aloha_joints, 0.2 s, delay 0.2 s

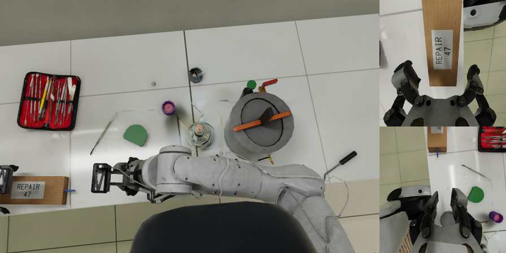R joints -39 -82 21 -104 -44 -4 70, 286 189 143, 7 66 -74, 99 -10 1, 31. L joints 55 -11 -41 -63 138 -54 73, 292 531 65, -4 -47 -88, -100 10 0, 116. Camera 188 6 993, 26 -3 -97, -10 -100 0
[0.964, -0.200, -0.718, -1.103, 2.417, -0.940, 1.273, 0.96, -0.673, -1.425, 0.366, -1.822, -0.760, -0.068, 1.217, 0.26]

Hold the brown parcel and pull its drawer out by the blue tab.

[0.966, -0.255, -0.707, -1.047, 2.430, -0.911, 1.254, 0.96, -0.673, -1.426, 0.366, -1.821, -0.760, -0.068, 1.217, 0.25]
